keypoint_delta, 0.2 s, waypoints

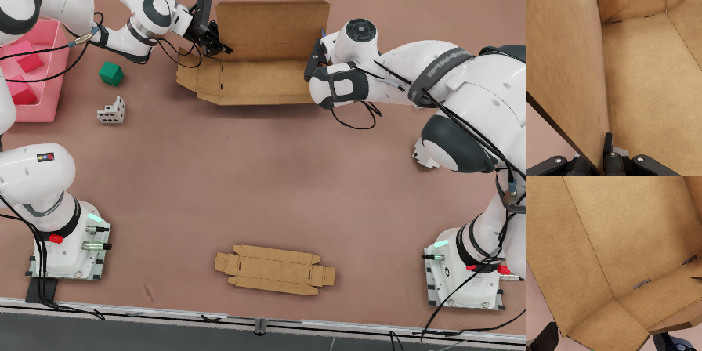R 224 1101 749, -2 98 20, 34 -18 92, 89. L -95 1115 919, 76 65 -3, -7 3 -100, 6. Camera 1166, 1 92 39, 100 -2 0

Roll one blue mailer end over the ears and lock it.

R500500499500500502500499502 L507508492501496497502497486
